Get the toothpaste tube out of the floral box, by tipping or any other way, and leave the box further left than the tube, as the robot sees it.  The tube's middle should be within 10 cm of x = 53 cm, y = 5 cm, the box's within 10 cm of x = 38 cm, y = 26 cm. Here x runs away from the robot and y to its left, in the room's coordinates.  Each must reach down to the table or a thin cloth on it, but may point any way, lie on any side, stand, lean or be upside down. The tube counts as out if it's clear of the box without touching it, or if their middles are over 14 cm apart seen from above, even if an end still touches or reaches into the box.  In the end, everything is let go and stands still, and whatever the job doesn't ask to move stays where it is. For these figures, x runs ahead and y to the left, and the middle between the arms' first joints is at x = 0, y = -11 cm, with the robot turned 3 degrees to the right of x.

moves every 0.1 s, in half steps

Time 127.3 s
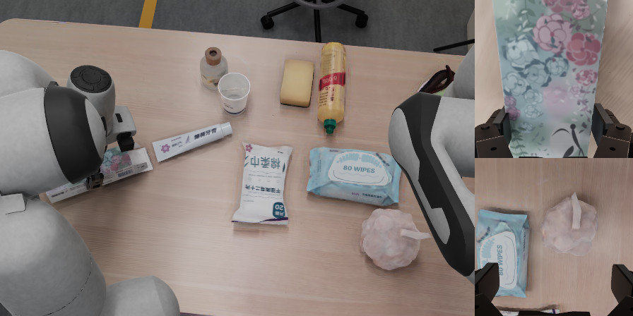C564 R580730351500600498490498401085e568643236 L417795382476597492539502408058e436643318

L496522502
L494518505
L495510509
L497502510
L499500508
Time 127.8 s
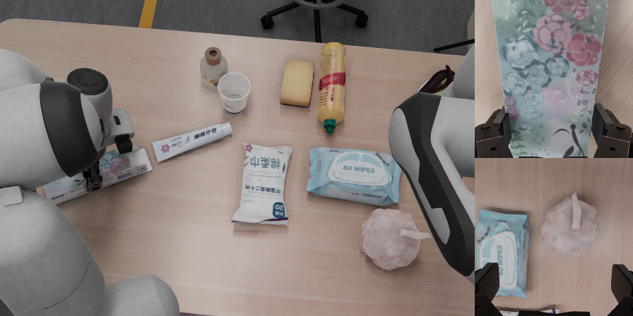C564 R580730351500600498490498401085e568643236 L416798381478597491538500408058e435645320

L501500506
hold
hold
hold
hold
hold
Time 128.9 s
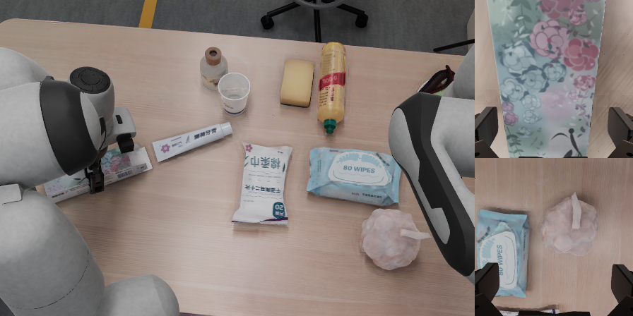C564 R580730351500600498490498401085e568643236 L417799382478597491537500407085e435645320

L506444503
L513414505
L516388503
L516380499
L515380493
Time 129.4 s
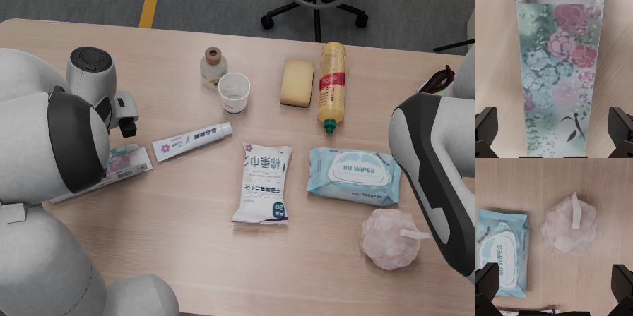C564 R580730351500600498490498401085e568643236 L420788386478597490537499407085e438642314

L513402487
L512426481
L510452477
L510472475
L510482475
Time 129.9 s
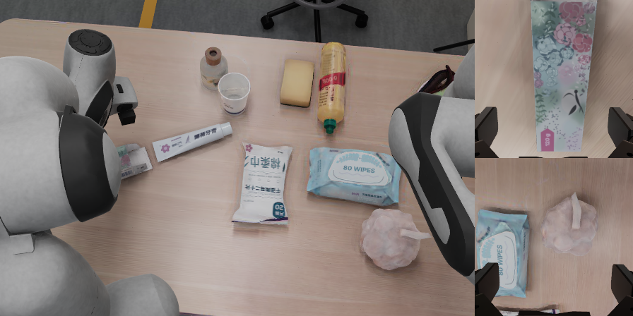C564 R580730351500600498490498401085e568643236 L420779387477597491537500407085e442638307

L512484477
L510482479
L510482479
L508480481
L505480486
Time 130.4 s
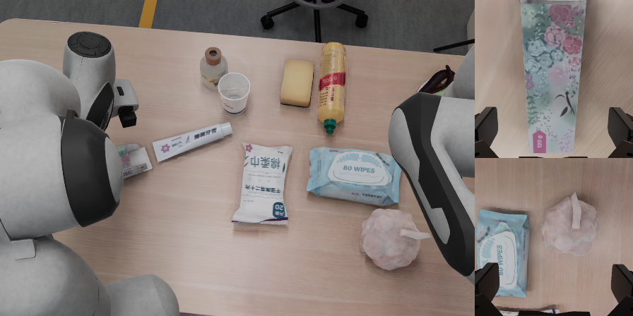C564 R580730351500600498490498401085e568643236 L422778385478597490538499407085e443638305

L501484492
L498490496
hold
L496504502
L498508504
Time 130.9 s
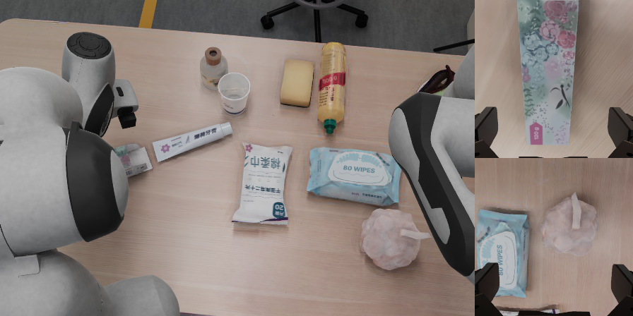C564 R580730351500600498490498401085e568643236 L421775383477597491538500407085e445637301

L500508504
L503508506
L503508506
L501508506
L501508506
L501508506
L501506506
L499504508
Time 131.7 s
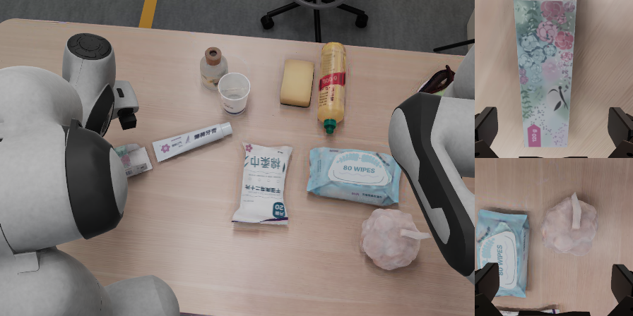C564 R580730351500600498490498401085e568643236 L422776383478597490538499407085e445637302

L499500508
L499498506
L498498504
hold
hold
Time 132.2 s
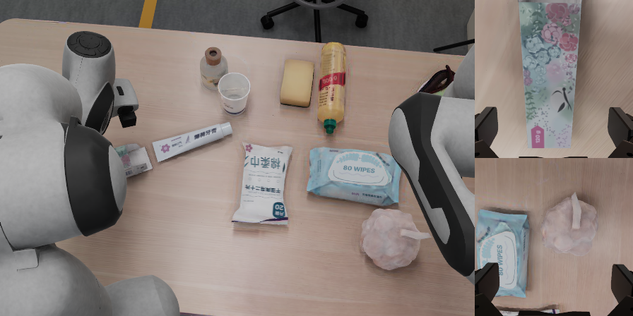C564 R580730351500600498490498401085e568643236 L422776384478597491538500407085e444637303

hold
hold
hold
hold
hold
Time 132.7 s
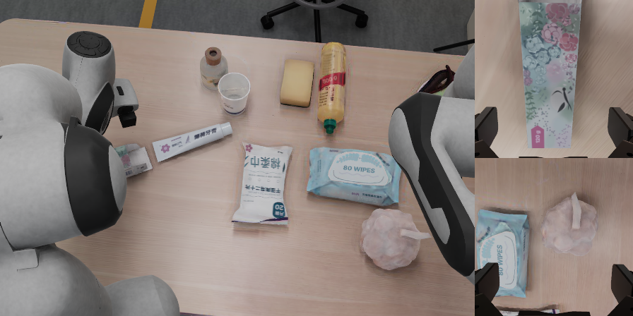C564 R580730351500600498490498401085e568643236 L422776384478597491538500407085e444637303

hold
hold
hold
hold
hold
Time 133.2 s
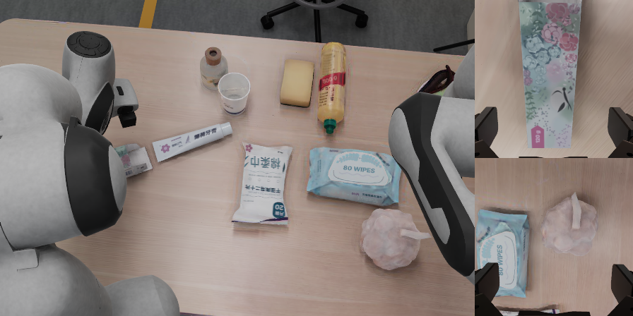C564 R580730351500600498490498401085e568643236 L422776384478597491538500407085e444637303

done
